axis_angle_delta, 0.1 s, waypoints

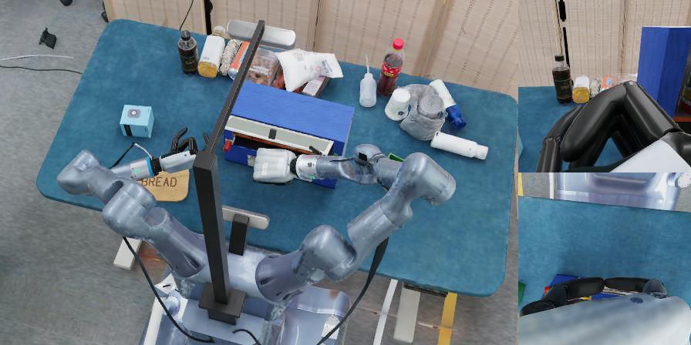R 241 -35 276, 6 -3 -100, -11 99 -3, 0, tips 1 97 105, -13 105 139, -20 78 90, -37 80 83, -54 81 72. L 389 233 180, 100 -3 -9, -3 -100 0, 48, tips 1 90 129, 19 129 152, 19 79 82, 36 83 73, 54 83 67. Camera -562 -215 1787, 47 13 -87, 26 -96 0

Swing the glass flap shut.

right position: -0.7 -0.6 3.1; rotation: 0.02 1.00 0.00 3.9; gripper: 0.0; thumb: 0.0 0.0 0.0; index: 0.0 0.0 0.0; little: 0.0 0.0 0.0
left position: 0.0 0.0 0.0; rotation: -0.69 0.70 -0.16 0.2; gripper: 5.5; thumb: 0.0 0.1 -0.1; index: 0.0 -0.1 0.0; ring: 0.0 0.0 0.0; little: 0.0 0.0 0.0
